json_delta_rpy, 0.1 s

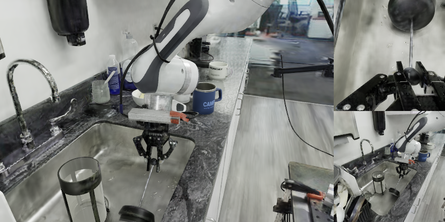R 586 5 122, -8 40 -91, 98 19 0, 24. Camera 339 523 601, 33 -83 -45, -93 -37 0

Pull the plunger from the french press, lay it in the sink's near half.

{"arm": {"position": {"x": 1.3, "y": -7.4, "z": -10.4}, "rotation": {"roll": -1.8, "pitch": -0.2, "yaw": 0.1}, "grip": 0.00}}
